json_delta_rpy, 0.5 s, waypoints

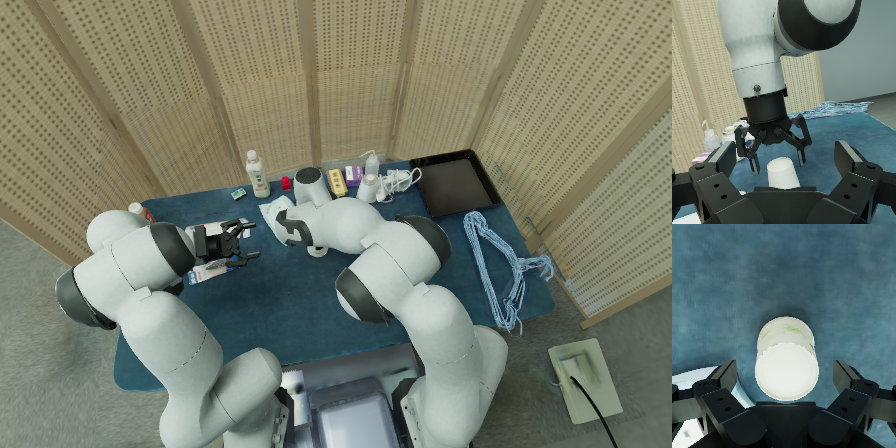R 522 61 82, 0 -1 -100, -99 -17 0, 85. L 456 237 202, 17 -99 0, -97 -16 -18, 85. Camera -112 17 1185, 52 -2 -85, -6 -100 -1

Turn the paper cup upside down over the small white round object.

{"right": {"position": {"x": -0.9, "y": -1.3, "z": 54.7}, "rotation": {"roll": -0.2, "pitch": 0.0, "yaw": -0.1}}, "left": {"position": {"x": 0.3, "y": -0.1, "z": -0.2}}}
